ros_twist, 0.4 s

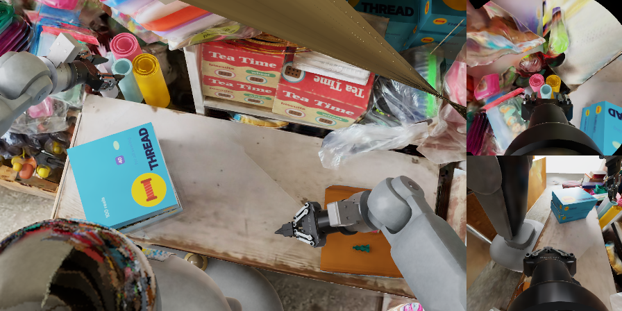R 220 -188 92, -20 64 -75, 96 28 -1, 1. L 521 241 92, 46 -30 -84, -57 -82 -1, 55. Camera 80 -115 1334, 23 4 -97, 18 -98 0

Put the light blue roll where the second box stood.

right_twist: {linear: {x: 0.000, y: 0.000, z: 0.000}, angular: {x: 0.00, y: 0.00, z: 0.00}}
right_gripper: {position: 0.002}
left_twist: {linear: {x: 0.025, y: -0.013, z: -0.072}, angular: {x: 0.00, y: 0.01, z: -0.01}}
left_gripper: {position: 0.055}
